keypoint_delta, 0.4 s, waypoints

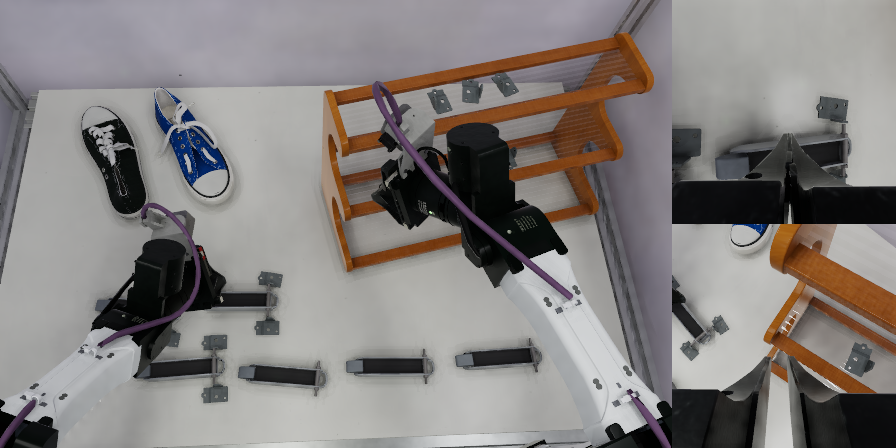R 91 735 390, -65 51 57, 68 4 73, 16. L -164 947 328, 29 66 70, 92 -40 0, 0. Camera 1003, 3 91 42, 100 -4 0

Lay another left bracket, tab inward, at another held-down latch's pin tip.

R518460512523507526539507521 L501490500499500499499500499
